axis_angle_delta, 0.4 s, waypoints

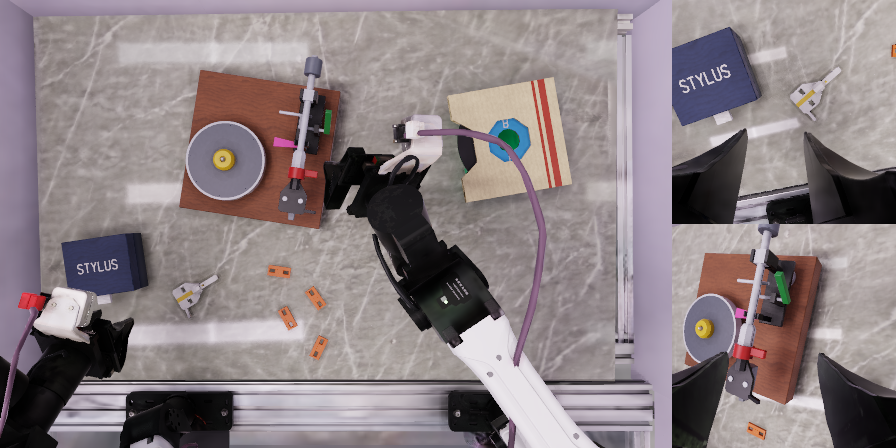R 441 -22 215, 78 30 -55, 5 -90 -43, 73. L 215 343 193, 62 -14 -77, -20 -98 1, 46. Camera 359 1 856, 0 1 -100, 0 -100 -1

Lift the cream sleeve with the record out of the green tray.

right position: -0.2 -12.1 0.4; rotation: 0.33 0.56 -0.76 31.0; gripper: 7.4
left position: 0.0 0.0 0.0; rotation: -0.22 0.97 0.03 0.1; gripper: 4.5
